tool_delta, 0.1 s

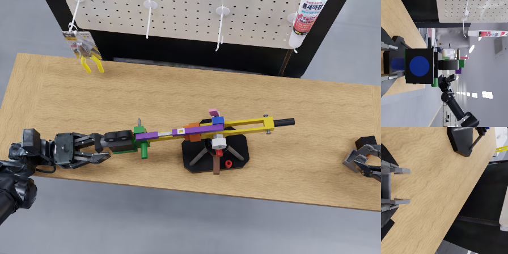R 460 981 293, -68 50 54, 63 0 78, 46. L -219 934 304, 100 -5 7, 7 1 -100, 32. Camera 1164, 0 93 36, 100 0 0

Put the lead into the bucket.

R515501492500500500455 L500500500500500500501
